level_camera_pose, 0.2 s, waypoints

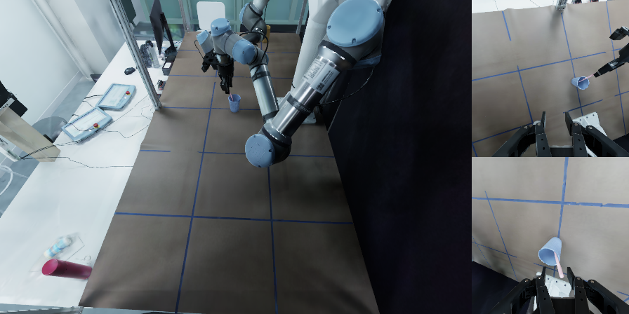R -61 827 1168, 45 85 -28, 0 31 95, 49. L -40 650 877, 6 99 14, 27 -15 95, 44. Camera 1013, 0 82 57, 100 1 0
R485707542545585472500531595049 L490663469506599514527485595044

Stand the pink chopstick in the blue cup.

R485706542545585472500531595050 L490663469506599514527485595045
